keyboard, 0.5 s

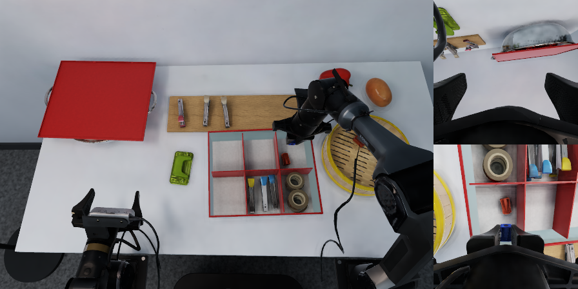R 162 771 332, -15 99 -4, -99 -15 1, 17. L -282 709 168, -1 37 93, -99 -12 4, 100. Camera 854, -5 92 38, 100 5 0

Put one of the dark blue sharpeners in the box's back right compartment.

R> d1 f1 x17
